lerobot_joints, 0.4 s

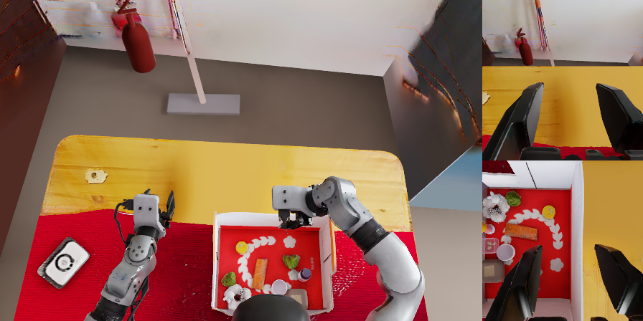R joints -107 -49 80 22 50 27 68, 334 -29 188, -3 55 -84, 100 3 -1, 47. L joints -17 73 5 -19 -81 29 21, 364 251 199, 94 -5 -33, -5 -100 0, 48. Camera 40 56 1070, 43 2 -90, 5 -100 1
{"right_j1.pos": -106.8, "right_j2.pos": -49.2, "right_j3.pos": 80.0, "right_j4.pos": 22.0, "right_j5.pos": 49.7, "right_j6.pos": 27.3, "right_j7.pos": 67.8, "right_grip.pos": 58, "left_j1.pos": -17.5, "left_j2.pos": 73.4, "left_j3.pos": 4.6, "left_j4.pos": -19.1, "left_j5.pos": -81.1, "left_j6.pos": 28.7, "left_j7.pos": 21.0, "left_grip.pos": 59}

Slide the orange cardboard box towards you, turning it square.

{"right_j1.pos": -106.6, "right_j2.pos": -49.2, "right_j3.pos": 79.6, "right_j4.pos": 22.0, "right_j5.pos": 49.9, "right_j6.pos": 27.1, "right_j7.pos": 67.8, "right_grip.pos": 59, "left_j1.pos": -17.5, "left_j2.pos": 73.4, "left_j3.pos": 4.6, "left_j4.pos": -19.1, "left_j5.pos": -81.1, "left_j6.pos": 28.7, "left_j7.pos": 21.0, "left_grip.pos": 59}
